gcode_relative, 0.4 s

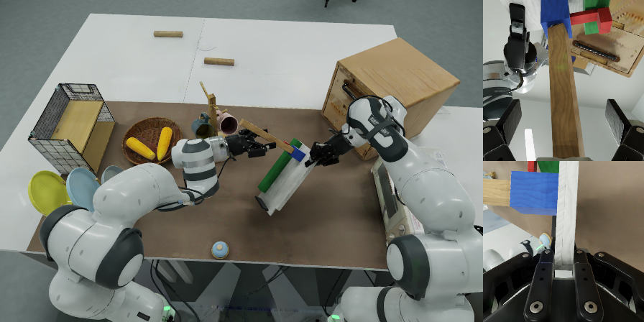R 468 -193 231, -19 65 -73, -1 -75 -66, 16. L 526 -51 304, 30 -95 -2, 90 29 -33, 88. Camera -119 21 1126, 55 3 -83, 5 -100 -1

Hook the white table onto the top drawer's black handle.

T1 G91 G1 X5.1 Y-2.7 Z6.9 A-3.9 B1.1 C3.8 S0.0
T2 G91 G1 X-7.3 Y79.4 Z-14.3 A17.2 B-16.9 C-0.9 S88.0
